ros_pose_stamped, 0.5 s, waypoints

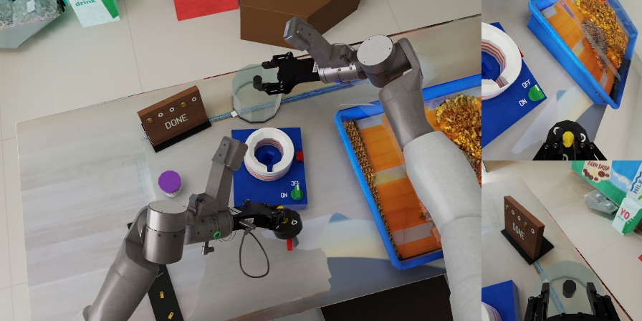R 645 -189 135, 45 71 -55, 85 -53 1, 50. L 343 -115 151, 1 -81 -58, -67 -44 60, 13. Camera 160 26 985, 34 -11 -93, -31 -95 0
right_pose: {position: {x: 0.6451, y: -0.1890, z: 0.1353}, orientation: {x: -0.770, y: -0.426, z: -0.417, w: 0.227}}
right_gripper: {position: 0.0502}
left_pose: {position: {x: 0.3427, y: -0.1149, z: 0.1507}, orientation: {x: 0.832, y: -0.314, z: 0.168, w: 0.426}}
left_gripper: {position: 0.0127}

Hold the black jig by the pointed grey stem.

right_pose: {position: {x: 0.5722, y: -0.1957, z: 0.1309}, orientation: {x: -0.766, y: -0.375, z: -0.473, w: 0.219}}
right_gripper: {position: 0.0504}
left_pose: {position: {x: 0.3489, y: -0.1146, z: 0.1652}, orientation: {x: 0.795, y: -0.411, z: 0.184, w: 0.406}}
left_gripper: {position: 0.0000}
